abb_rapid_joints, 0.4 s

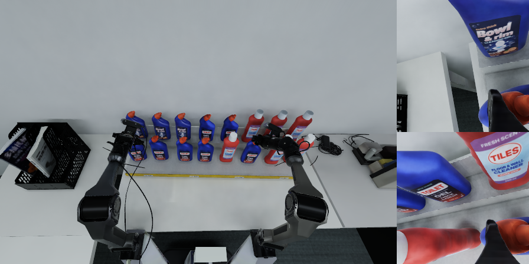R joints -12 93 -74 33 43 -15, 437 -312 223, 63 24 -74, -14 -90 -41, 32. L joints 2 94 -76 20 35 3, 451 353 229, 66 26 -71, -8 -91 -40, 29. Camera -71 30 947, 62 -4 -79, -2 -100 3
T_ROB_R: MoveAbsJ [-12.1,93.1,-73.8,33.0,42.5,-14.9], vmax, fine, tool0;
T_ROB_R: g_MoveTo 31.5;
T_ROB_L: MoveAbsJ [2.3,94.5,-76.2,20.4,34.6,3.1], vmax, fine, tool0;
T_ROB_L: g_MoveTo 29.1;

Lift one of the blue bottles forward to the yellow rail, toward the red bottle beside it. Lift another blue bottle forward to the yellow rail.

T_ROB_R: MoveAbsJ [-12.1,92.2,-74.8,33.4,42.0,-15.1], vmax, fine, tool0;
T_ROB_R: g_MoveTo 0.0;
T_ROB_L: MoveAbsJ [2.3,93.7,-77.7,19.7,35.6,3.9], vmax, fine, tool0;
T_ROB_L: g_MoveTo 0.0;
